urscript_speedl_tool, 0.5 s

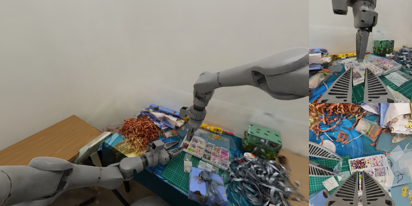R 221 591 561, -5 100 3, 64 1 77, 8. L 155 604 522, 84 14 52, 53 0 -85, 34. Base. Camera 675, 0 51 86, 100 0 0

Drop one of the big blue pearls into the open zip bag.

speedl(in_tool([0.038, -0.070, -0.082, -0.05, 0.05, 0.50]), a=5) # right
rq_move(251) # right
speedl(in_tool([0.000, 0.000, 0.000, 0.00, 0.00, 0.00]), a=5) # left
rq_move(190) # left
set_base([0.000, 0.000, 0.000])
